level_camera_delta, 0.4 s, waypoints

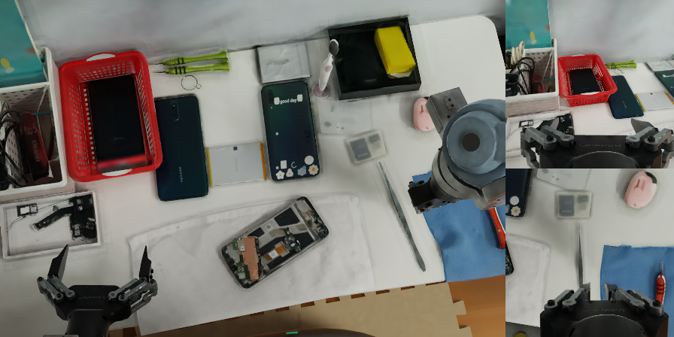R 251 1008 235, 0 100 -1, 95 0 31, 21. L -195 944 167, 1 55 83, 100 0 -2, 104. Camera 1054, 0 96 28, 100 0 0

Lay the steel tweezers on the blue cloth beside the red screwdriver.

R469501503500500500501
